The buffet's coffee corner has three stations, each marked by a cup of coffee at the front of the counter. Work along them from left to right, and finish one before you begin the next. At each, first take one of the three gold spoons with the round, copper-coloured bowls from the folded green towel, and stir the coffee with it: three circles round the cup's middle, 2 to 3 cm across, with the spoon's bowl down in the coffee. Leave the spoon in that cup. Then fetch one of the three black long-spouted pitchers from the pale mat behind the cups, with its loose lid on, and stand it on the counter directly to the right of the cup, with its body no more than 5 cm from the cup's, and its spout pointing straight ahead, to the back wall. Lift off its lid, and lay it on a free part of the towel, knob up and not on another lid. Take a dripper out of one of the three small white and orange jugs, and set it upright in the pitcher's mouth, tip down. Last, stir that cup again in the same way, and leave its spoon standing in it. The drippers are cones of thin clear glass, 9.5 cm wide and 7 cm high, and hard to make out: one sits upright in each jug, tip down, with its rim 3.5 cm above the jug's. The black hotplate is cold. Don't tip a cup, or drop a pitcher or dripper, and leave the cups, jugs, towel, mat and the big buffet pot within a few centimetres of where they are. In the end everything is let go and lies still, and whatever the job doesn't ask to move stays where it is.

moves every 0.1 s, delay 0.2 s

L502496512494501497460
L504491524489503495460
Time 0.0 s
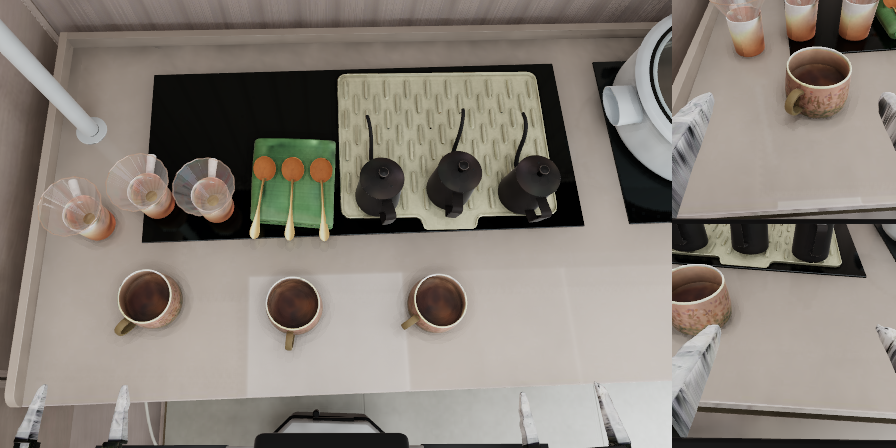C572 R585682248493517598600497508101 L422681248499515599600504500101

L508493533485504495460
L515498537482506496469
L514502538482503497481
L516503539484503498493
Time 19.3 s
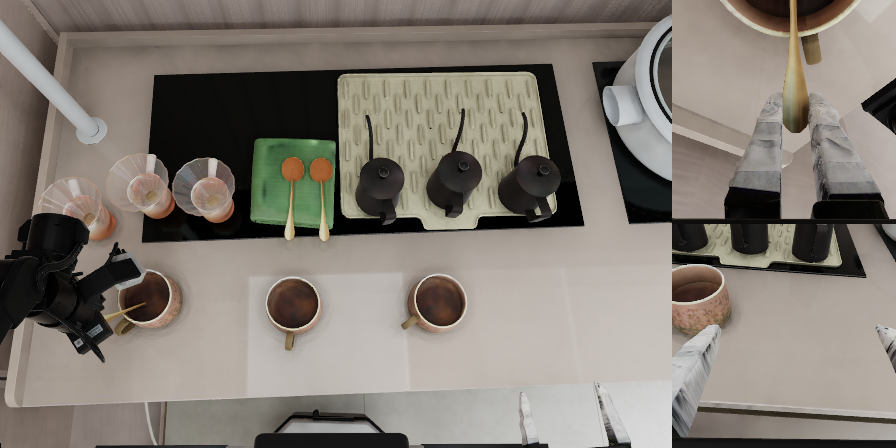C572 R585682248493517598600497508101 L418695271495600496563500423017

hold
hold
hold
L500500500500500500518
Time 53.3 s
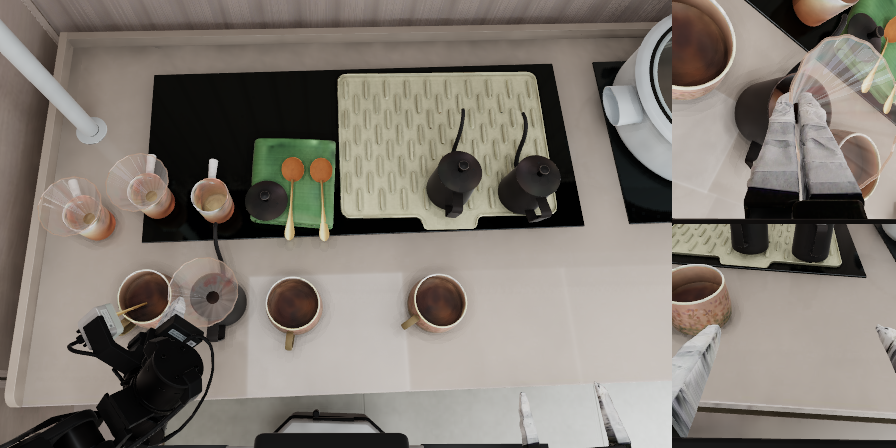C572 R585682248493517598600497508101 L450683278495562578574450544005

L500502500
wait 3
L500508501
L500513501
L499516501
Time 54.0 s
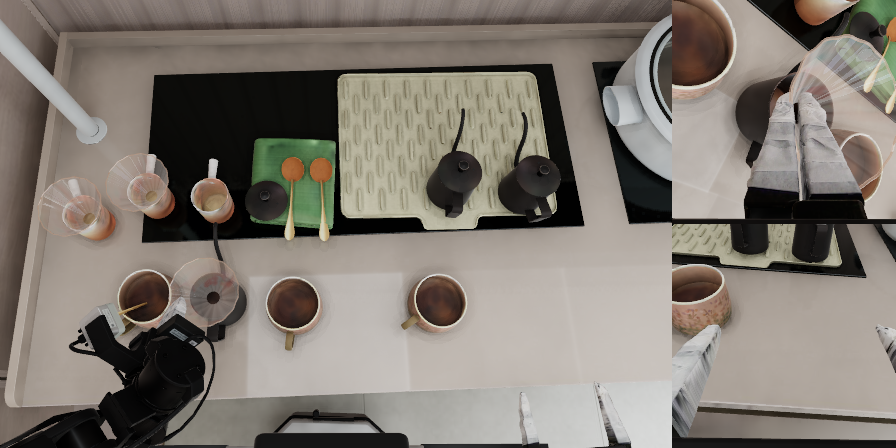C572 R585682248493517598600497508101 L450684278495562578574450544005

L499514501
L499509501
L500507501
L500507501
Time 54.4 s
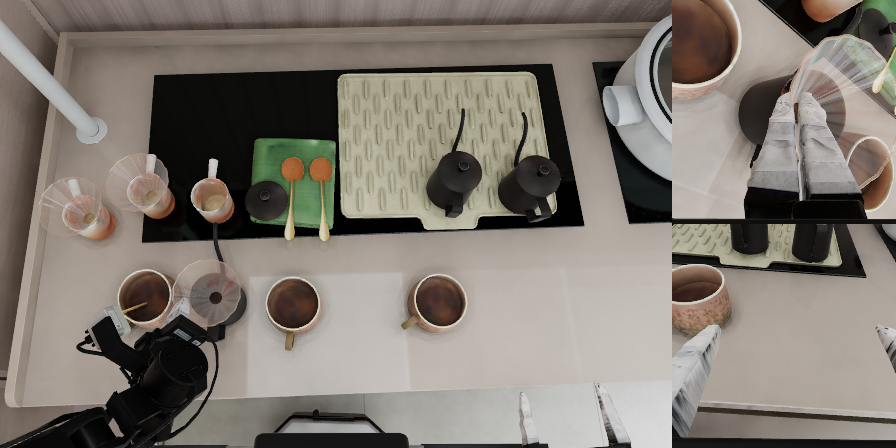C572 R585682248493517598600497508101 L450688278494562578574450545005

L500508500
L500509500
L500509500
L500506500
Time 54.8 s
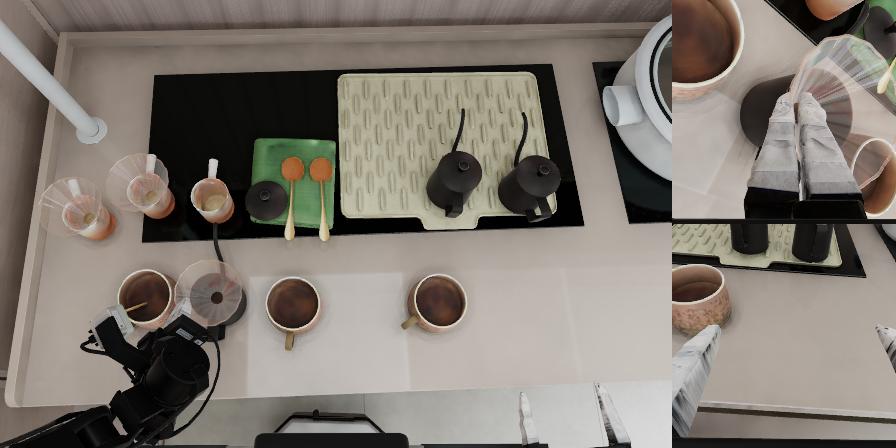C572 R585682248493517598600497508101 L450691278494562578574450545005

L500503500
hold
hold
hold
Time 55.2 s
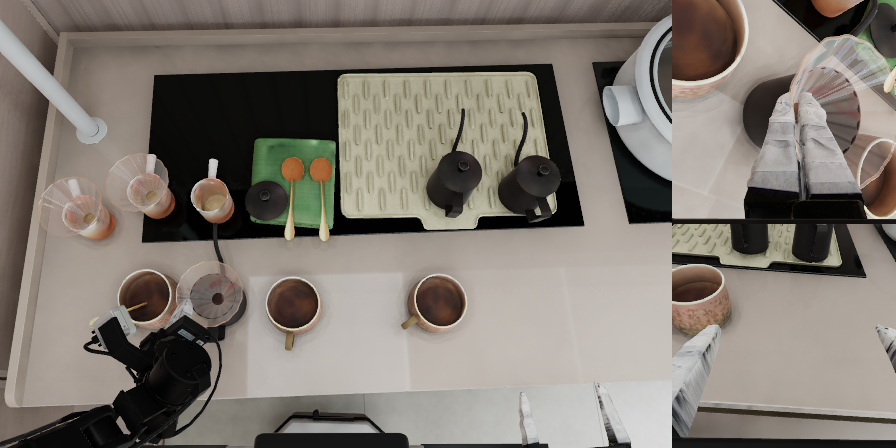C572 R585682248493517598600497508101 L450692278494562578574450545005

L500500500499500500520
L500500500500500500520
L500500500500500500515
hold
hold
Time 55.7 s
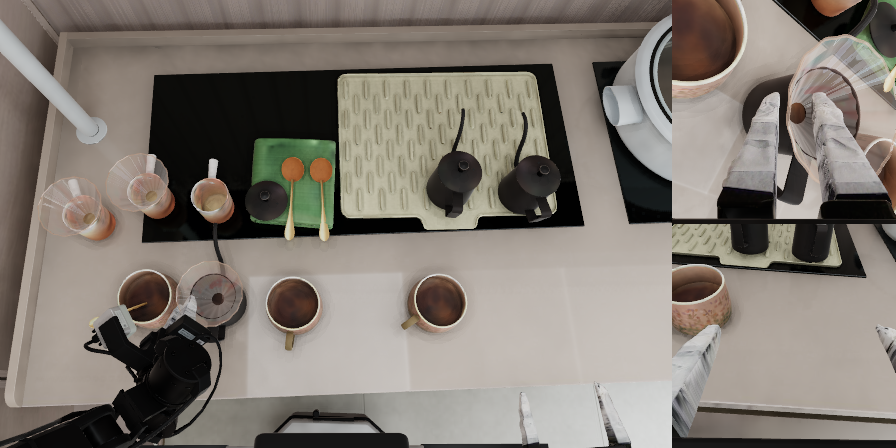C572 R585682248493517598600497508101 L450692278494562578574450545022

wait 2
L500489491
L501477483499502501500
L500474485500510502500
L497478491500517503500
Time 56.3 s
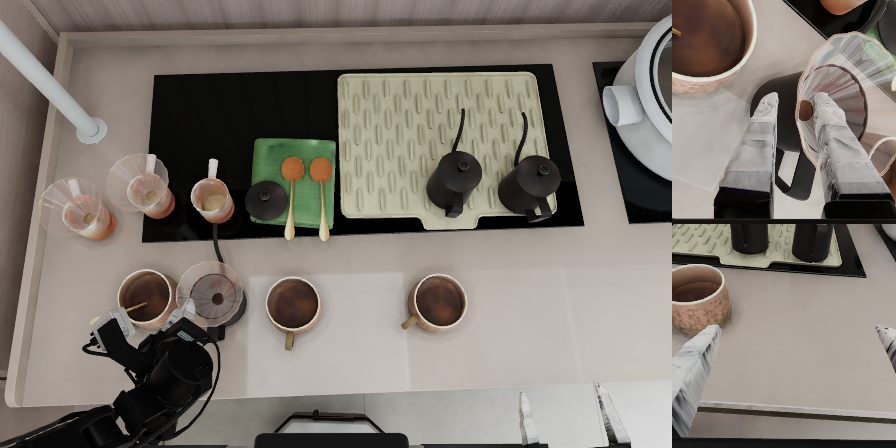C572 R585682248493517598600497508101 L449692276492564576575454547023

L488486494500518504515
L482490497500516504515
L479491499500514504508
L477491500500513505500
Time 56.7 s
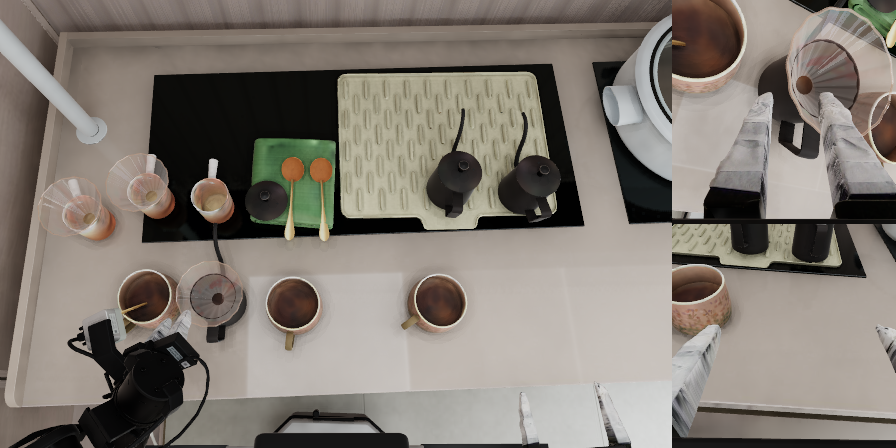C572 R585682248493517598600497508101 L448686272506567574589462527033

L476492501500512506500
L476493501500512506500
L476494502500512506500
L475495503499512507500
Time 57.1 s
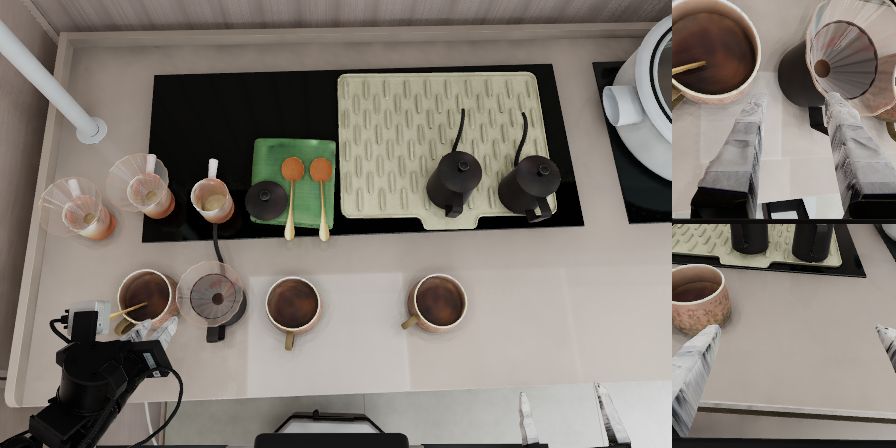C572 R585682248493517598600497508101 L443685271520570568596471503037

L474496503499511507500
L475497504498511507500
L475500503497511508500
L476501503496512508500
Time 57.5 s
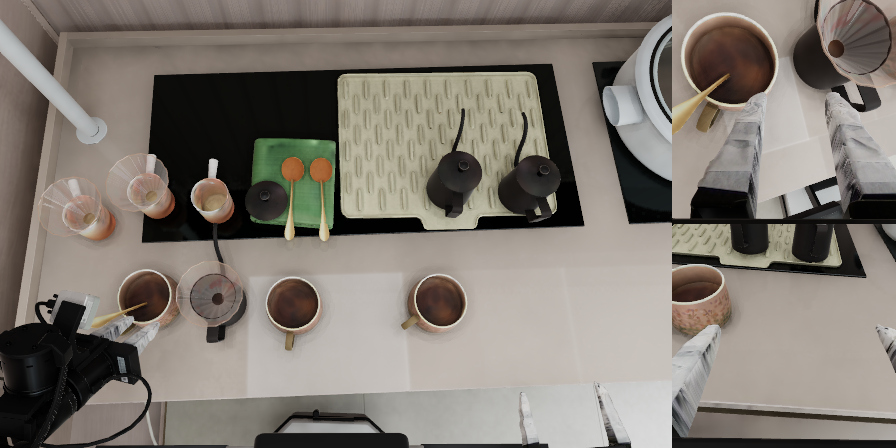C572 R585682248493517598600497508101 L437684270530573561595480478037

L477502503496513507500
L478502503496513507500
L478503503495513507500
L479503503495514506500
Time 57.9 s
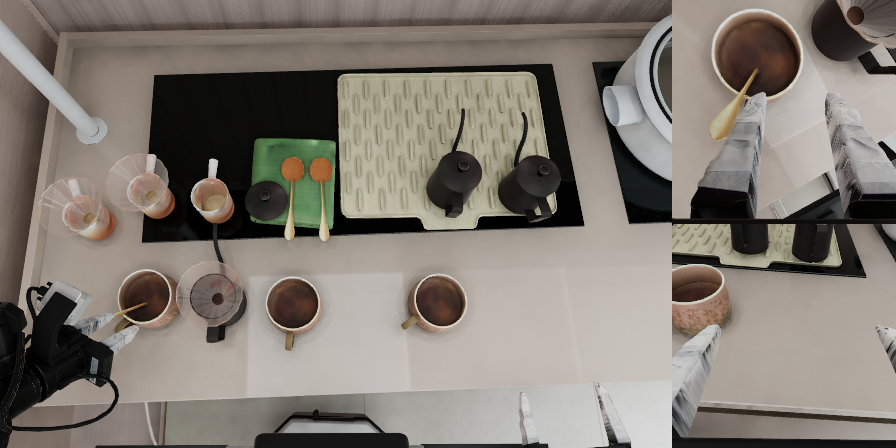C572 R585682248493517598600497508101 L430683270534578552589491456037

L486503503496507503500
L487504503496505503500
L489502501497509504500
L488501502497509504500
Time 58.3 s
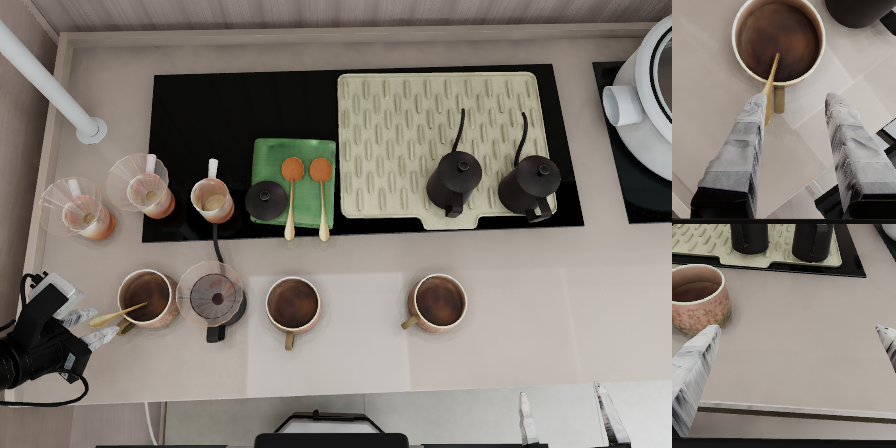C572 R585682248493517598600497508101 L424683271536583543581496441037

L492502502497505502500
L493502501498505502500
L492502500498507503500
L490502501498507504500
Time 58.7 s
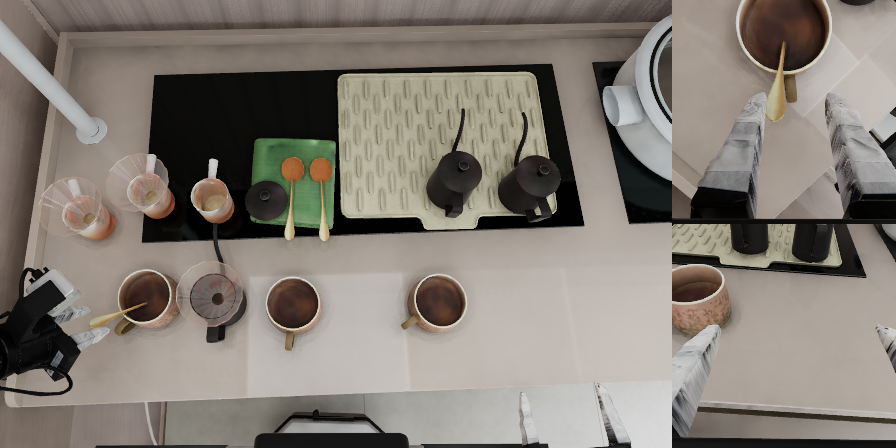C572 R585682248493517598600497508101 L421683271537585537573498432037

L490502501498507504500
L494502501498504502500
L497502501
L498501500
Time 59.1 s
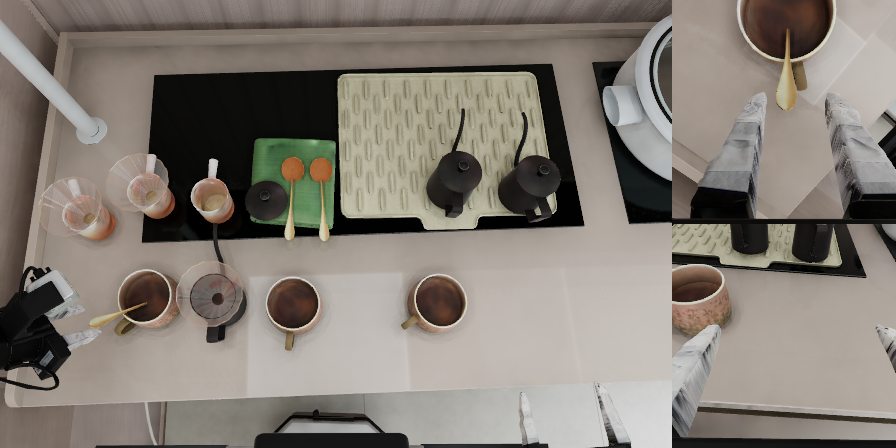C572 R585682248493517598600497508101 L419684271536588532566500425037

hold
hold
hold
hold
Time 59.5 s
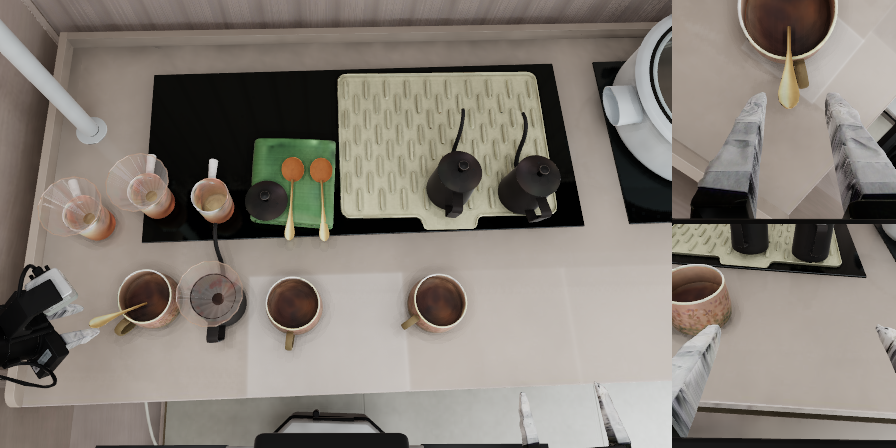C572 R585682248493517598600497508101 L418684271536588531566500424037

L498510499499501501500
L496518499498502502500
L497521498498502502500
L499518499
L501515500499501501500
L502512500
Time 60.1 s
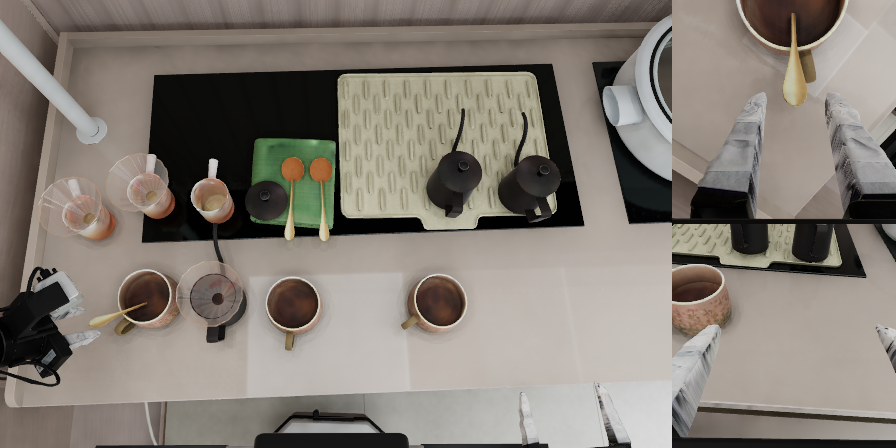C572 R585682248493517598600497508101 L416689271534589529564501423037

L502510500499501501500
L502509500
L503508502
L504508502
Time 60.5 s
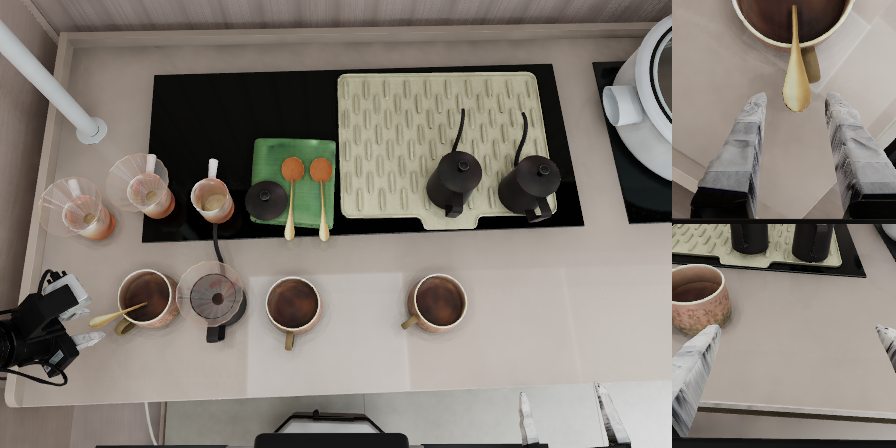C572 R585682248493517598600497508101 L416694271533590528563501423037

L504507502
L503505500499501500488
L502502500499501500488
L502501500500501500493
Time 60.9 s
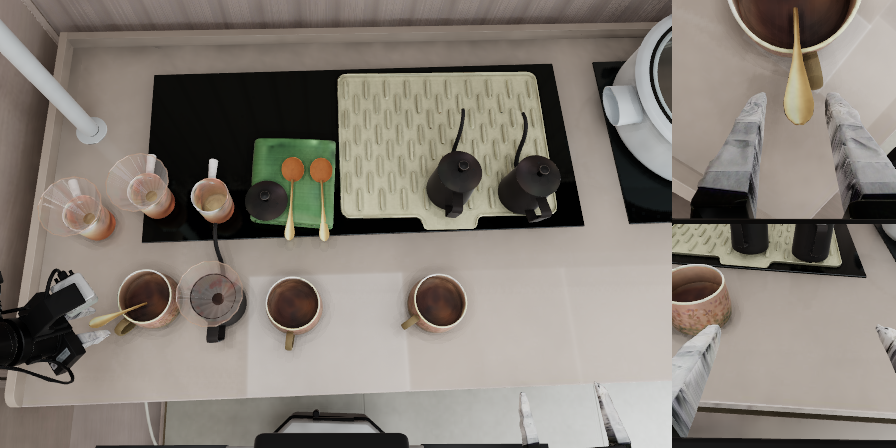C572 R585682248493517598600497508101 L417696271533590528563501423035

hold
hold
hold
L501500500500500500473
L500500500500500500473
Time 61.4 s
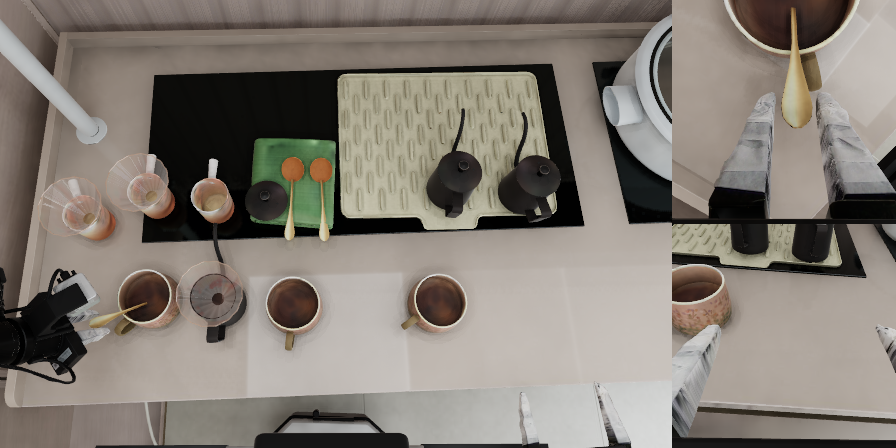C572 R585682248493517598600497508101 L417696271533590527563501422026

L500500500500500500484
L500500500500500500484
L500500500500500500484
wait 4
L502492501498499503490
L503484502496499507490
L507481504494500512490
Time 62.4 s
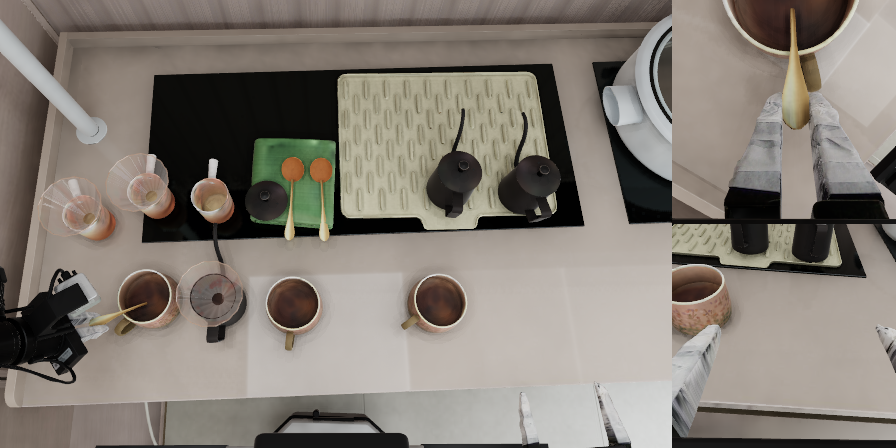C572 R585682248493517598600497508101 L418696271532591527563500423017

L512480507493500514490
L517482508492502515490
L519485509492503515490
L520489509491503514490
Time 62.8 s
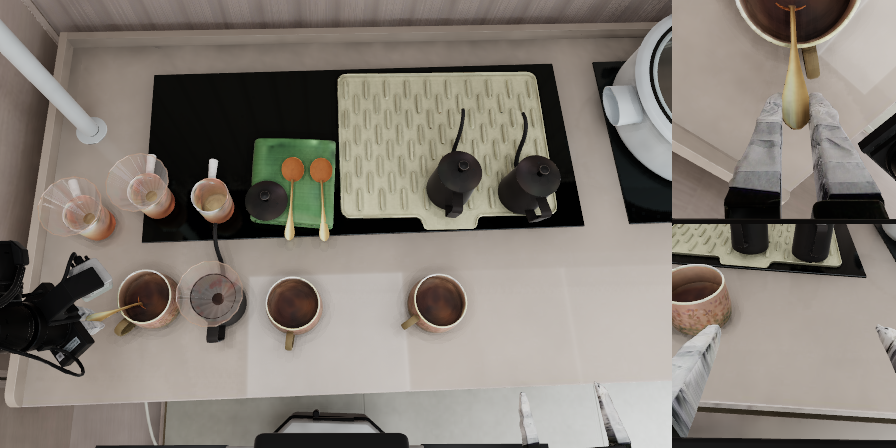C572 R585682248493517598600497508101 L418690272514597517567503426017

L520492509490503514490
L520495510489502515490
L520497511489502515490
L521500511488502515490
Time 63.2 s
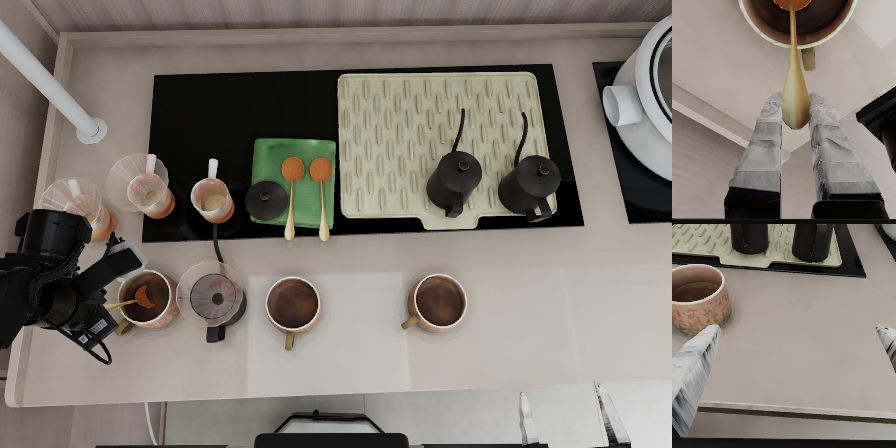C572 R585682248493517598600497508101 L423685275492600506567510426017

L520502511488501515490
L510504512491502509490
L499507512495503503490
L488505505
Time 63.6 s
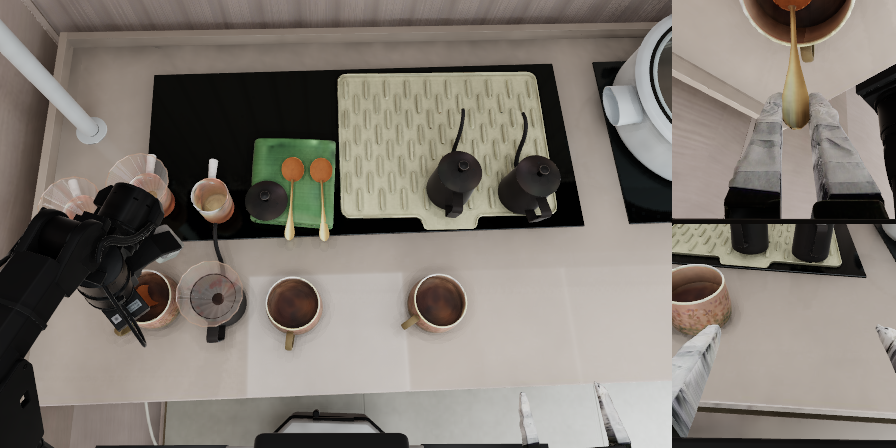C572 R585682248493517598600497508101 L429682278473596494565514426017

L483502499
L485500492
L488498487
L495497484
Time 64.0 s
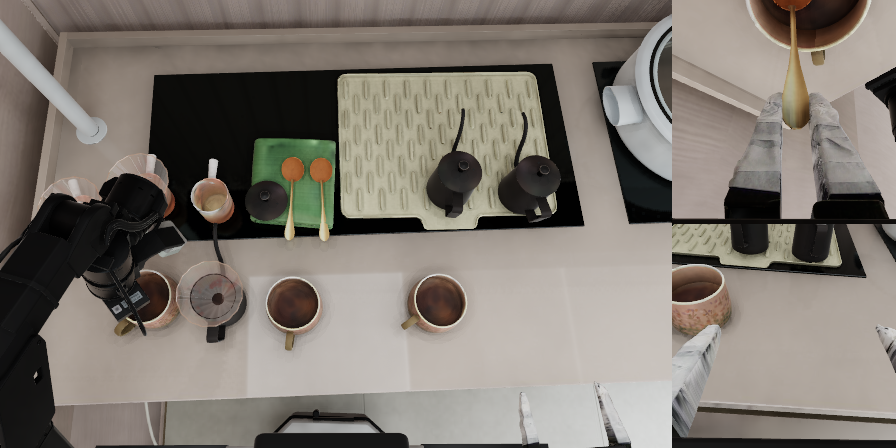C572 R585682248493517598600497508101 L426685279471595491563512423017

L500496483
L507496487
L512497490
L516498496
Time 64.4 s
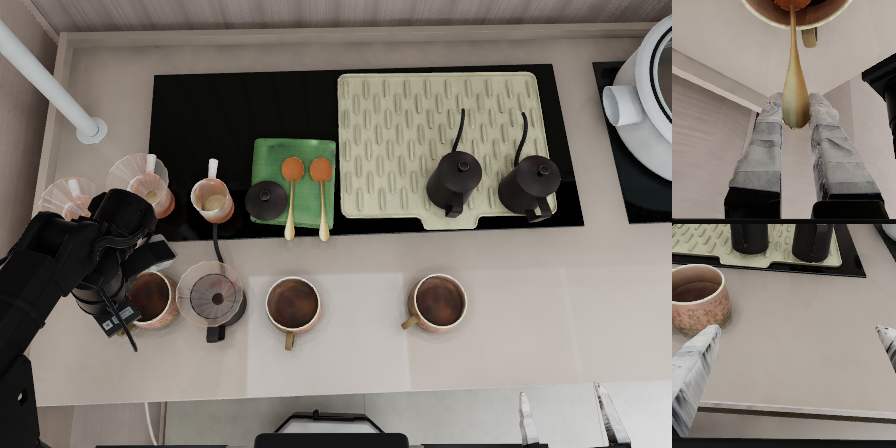C572 R585682248493517598600497508101 L425684274471595490564512424017

L517499501
L514499508
L511501513
L504502515
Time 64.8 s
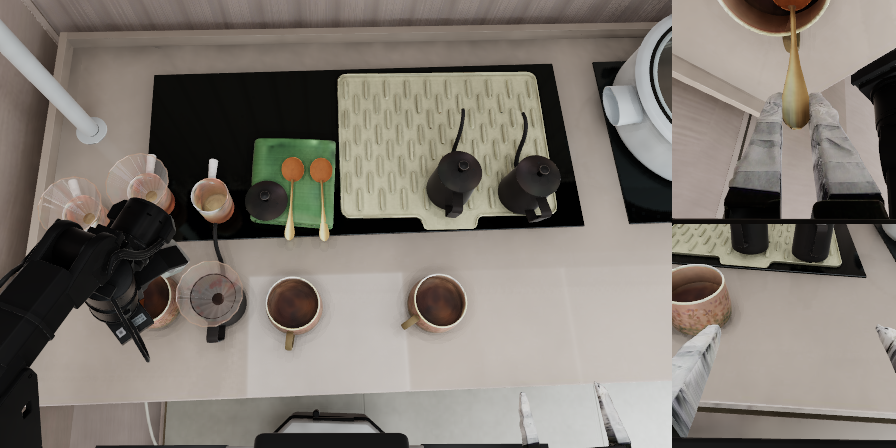C572 R585682248493517598600497508101 L430683273471595492564513424017

L499503516
L492502513
L486502510
L483502503
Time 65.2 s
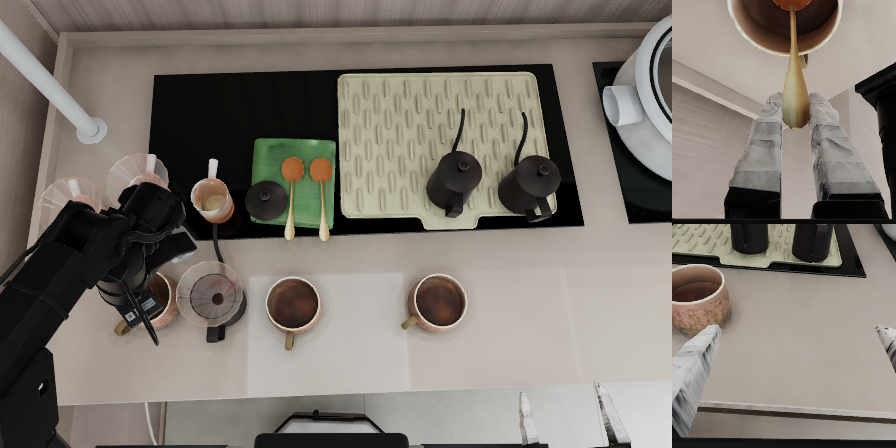C572 R585682248493517598600497508101 L431683279472596493563513424017

L482501498
L485500491
L488498487
L494497484
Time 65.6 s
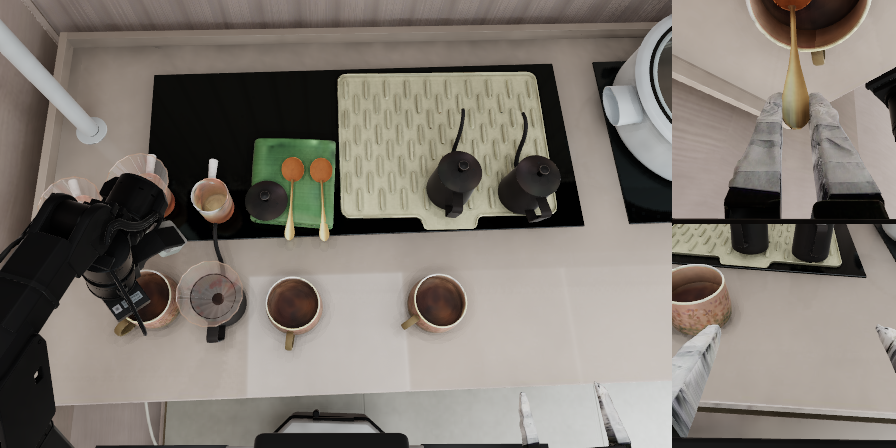C572 R585682248493517598600497508101 L426685279471595491563512423017

L500496483
L507496486
L513497490
L516498497
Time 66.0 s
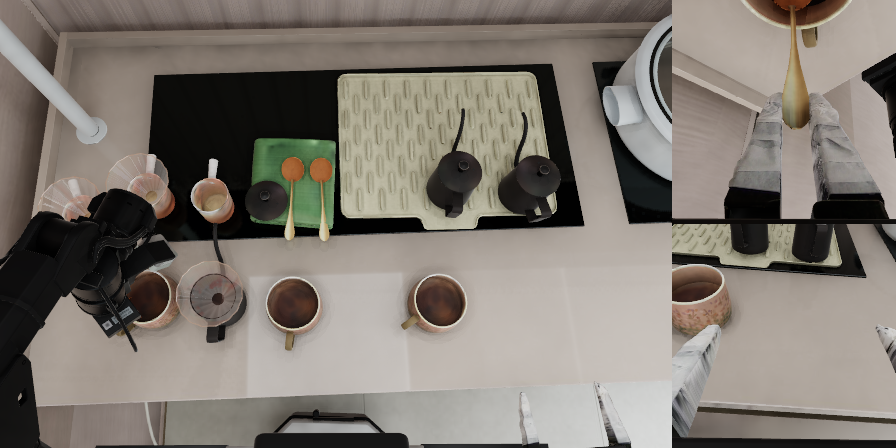C572 R585682248493517598600497508101 L425684274471595490564512424017

L517499501
L514499508
L511501513
L504502516
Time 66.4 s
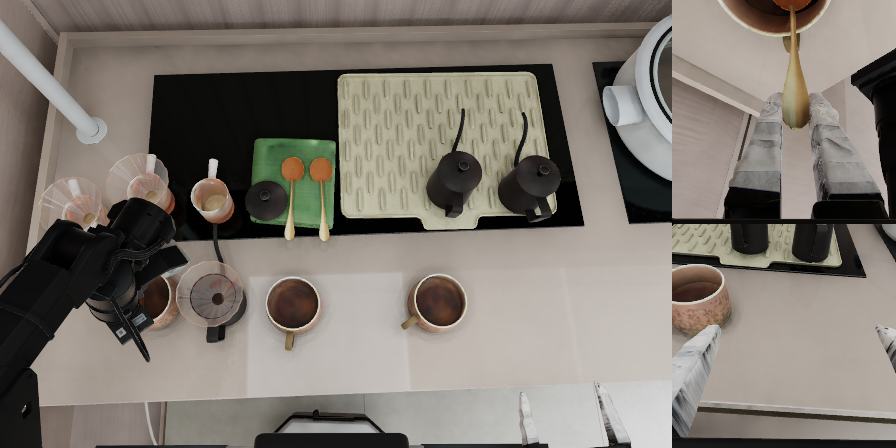C572 R585682248493517598600497508101 L430683273471595492564513424017

L499503516
L492503513
L486502510
L483501503
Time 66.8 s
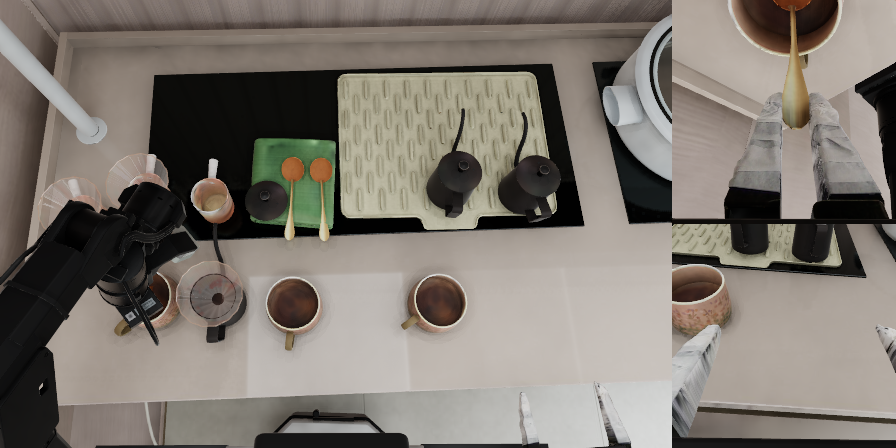C572 R585682248493517598600497508101 L431683279472596493563513424017

L482501498
L485500491
L487498487
L494496484
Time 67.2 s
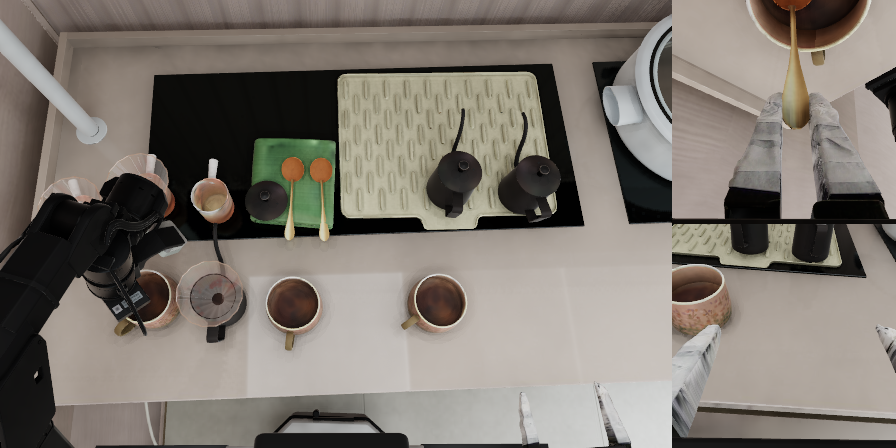C572 R585682248493517598600497508101 L426685279471595491563512423017

L500496484
L507497487
L513498490
L516498496
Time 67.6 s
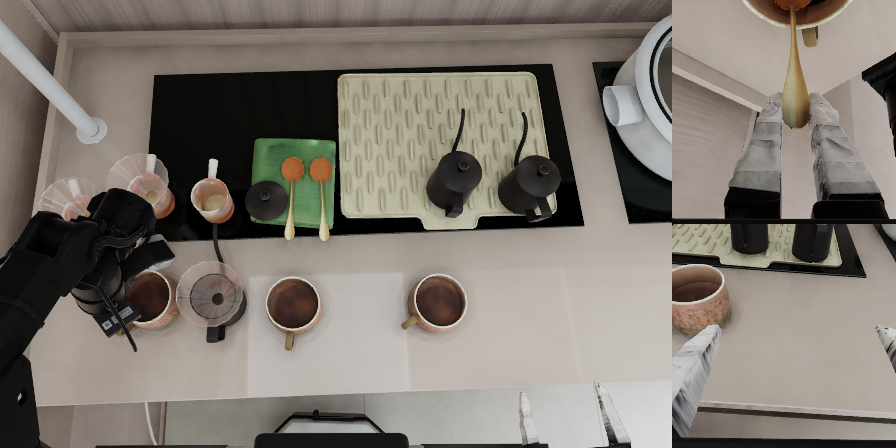C572 R585682248493517598600497508101 L424684274471595490564512424017

L517498501
L514499508
L511501513
L504502515
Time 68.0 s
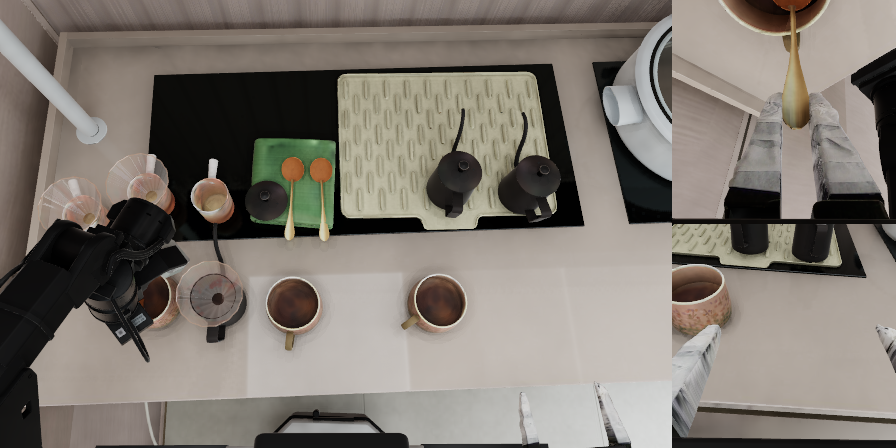C572 R585682248493517598600497508101 L430683273471595492564513424017

L499503516
L492503513
L486502510
L483501503
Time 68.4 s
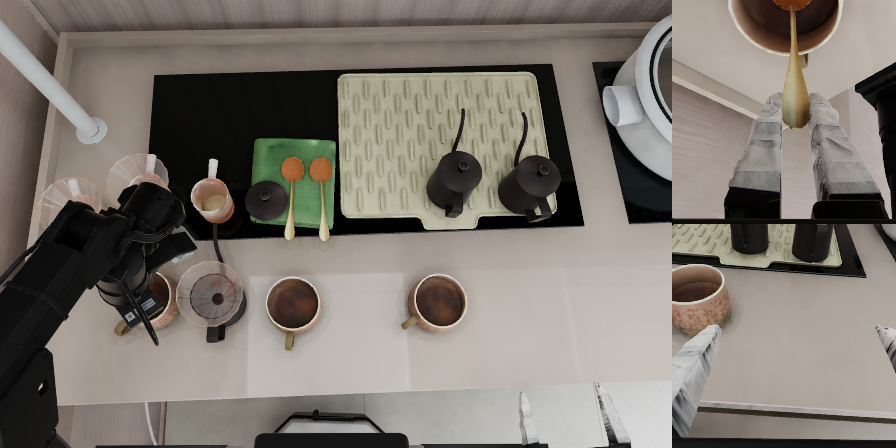C572 R585682248493517598600497508101 L431683278472596493563513424017

L482501499
L489502489504499493490
L496501481508499486490
L492499480511499482490
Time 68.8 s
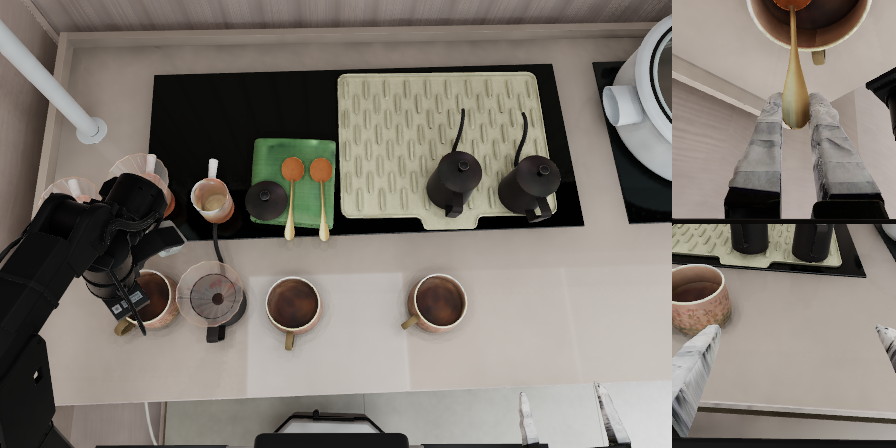C572 R585682248493517598600497508101 L426685280473596492563511423017

L485499484512499482490
L479501488513498483490
L479503488513497484490
L484500491509496490490
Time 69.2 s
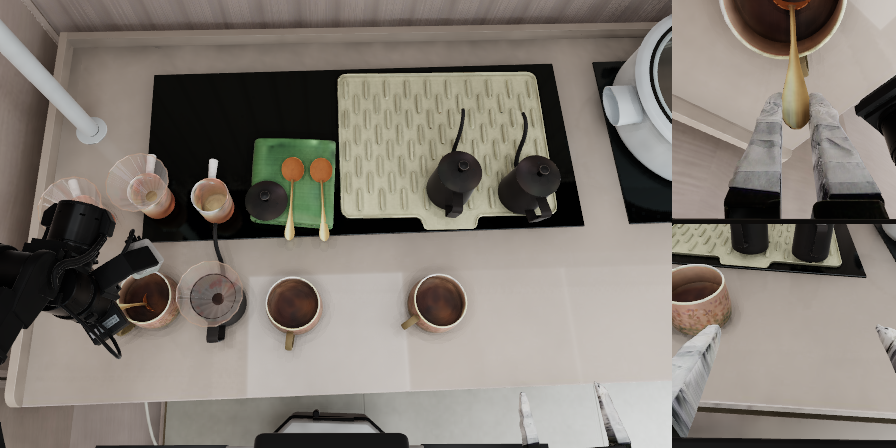C572 R585682248493517598600497508101 L425688274496600503563505422017

L486502493507496492490
L491505497508499490490
L490508496506498490490
L491505496504497494490
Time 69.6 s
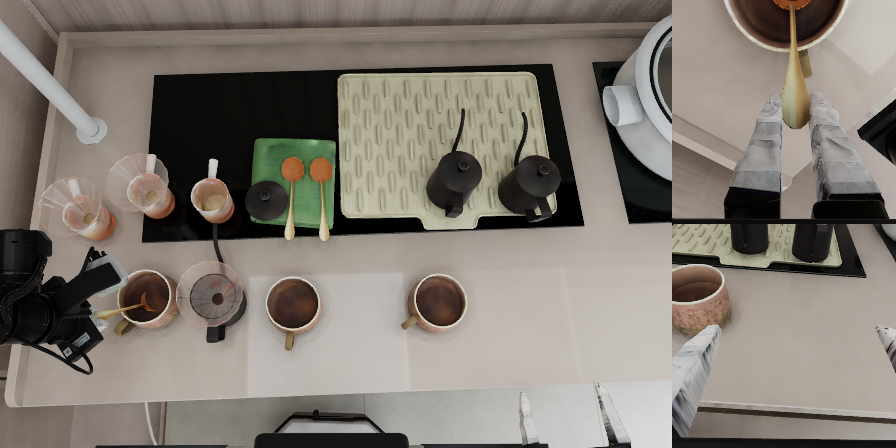C572 R585682248493517598600497508101 L420689272513598515564503423017

L493504499504498495490
L497505500505499494490
L497506500504499493490
L497505499503499495490
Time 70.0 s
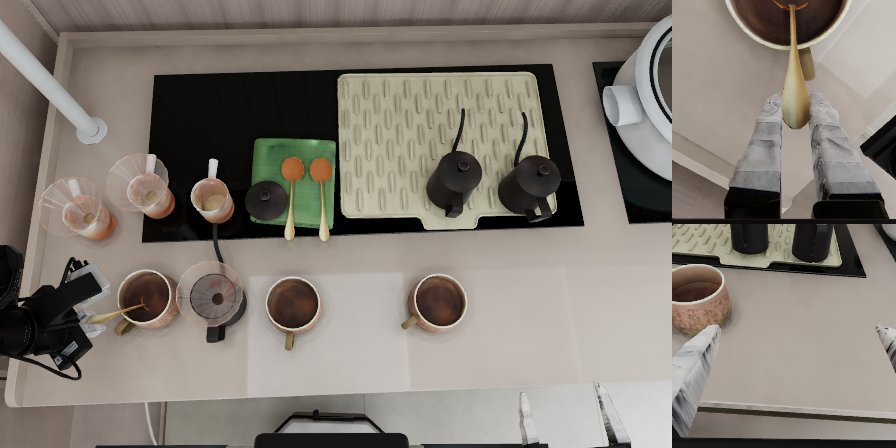C572 R585682248493517598600497508101 L418692271522595521564502424017

L497504501503499495490
L498505501503499495490
L498504500502499497490
L498502500
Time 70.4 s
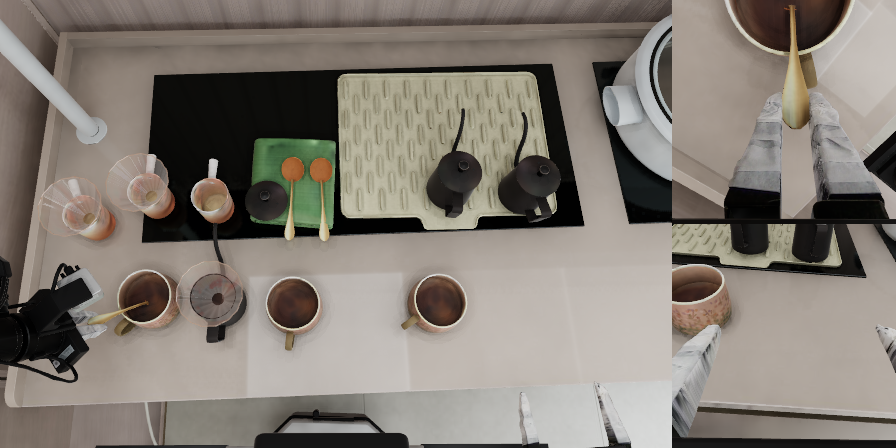C572 R585682248493517598600497508101 L418694271529592525564501424017

hold
hold
hold
L500500500500500499518
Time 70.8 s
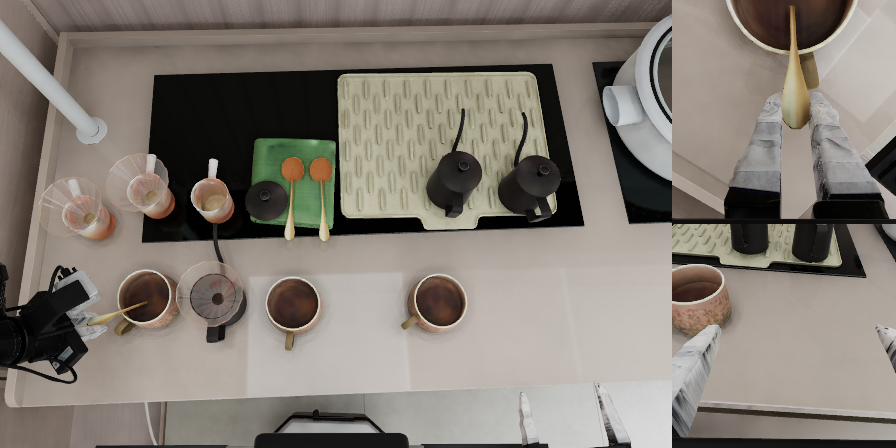C572 R585682248493517598600497508101 L418695271530592526565500424017

L500500500500500499518
L500500500500500499515
hold
hold
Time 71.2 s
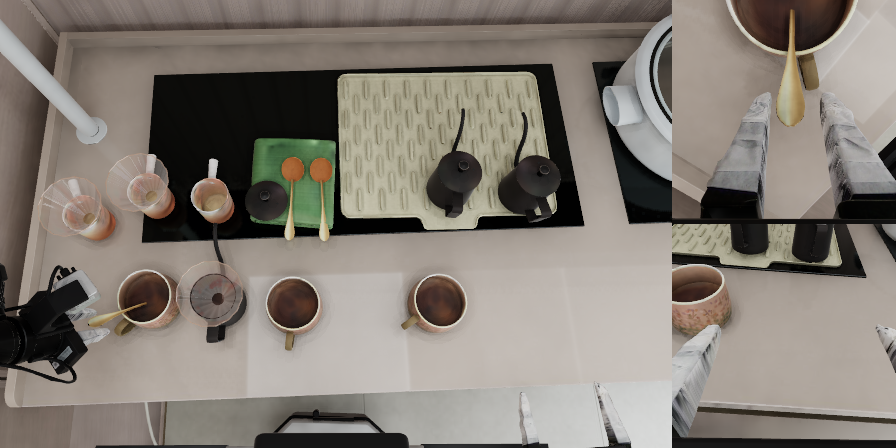C572 R585682248493517598600497508101 L418695271531591527565500424032

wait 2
L497484497
L494469494500499500500
L506469505503493499500
L521476514505489498500
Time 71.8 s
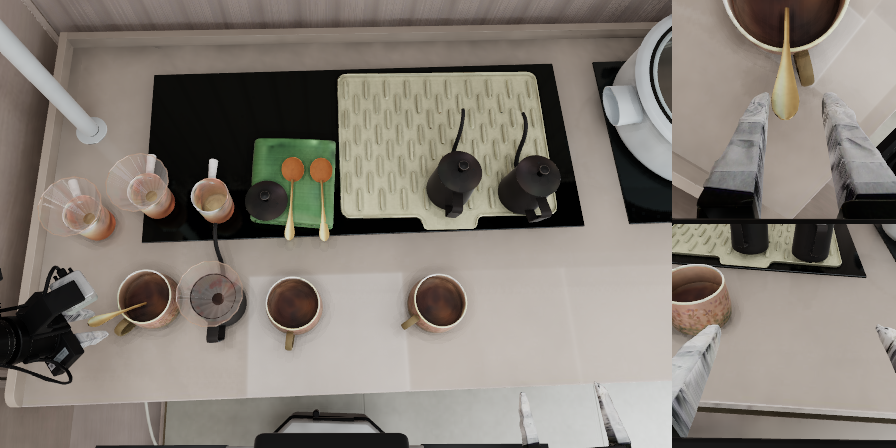C572 R585682248493517598600497508101 L417692270532591525564498423033

L533485517506492497500
L537490517507494497500
L538494516506495497500
L539496515505495497500
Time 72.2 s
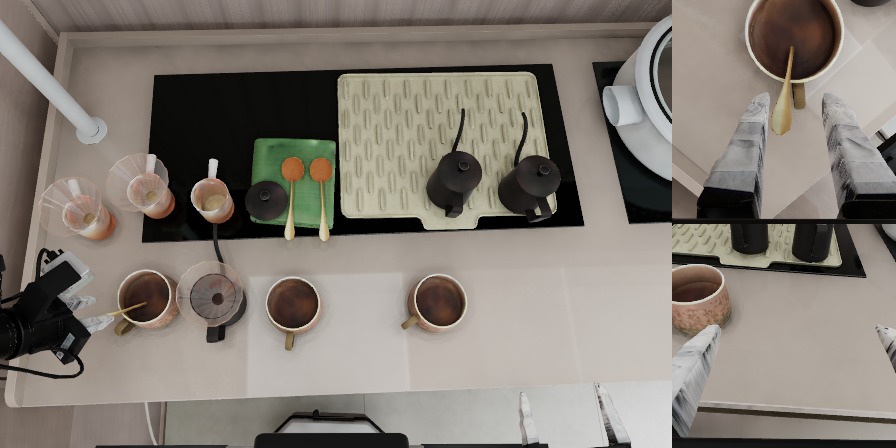C572 R585682248493517598600497508101 L424684276531589534577498436033

L539498515505494497500
L540499515505495497500
L541499515505495496500
L540500515505494496500
